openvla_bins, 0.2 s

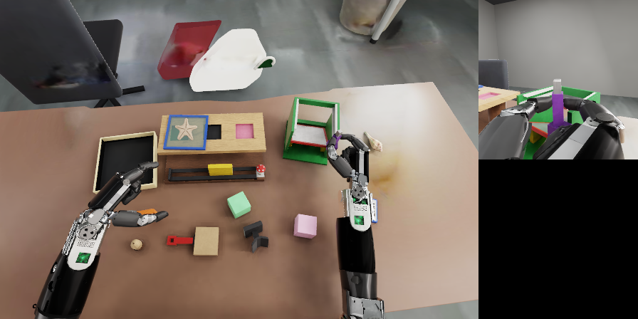R 250 -56 626, -45 -86 25, 89 -40 21, 13, tips 15 32 146, 1 65 143, -6 34 79, -21 38 75, -39 42 75. L -178 66 541, 87 -18 46, -16 -98 -9, 97, tips -46 -18 139, -36 102 134, -20 31 71, -5 35 68, 12 40 69. Camera 667, 0 -46 -89

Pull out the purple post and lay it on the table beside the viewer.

128 127 127 128 128 128 0 128 128 128 128 128 128 128 128 128 128 128 128 128 128 128 128 128 128 128 128 128 255 128 128 128 128 128 128 128 128 128 128 128 128 128 128 128
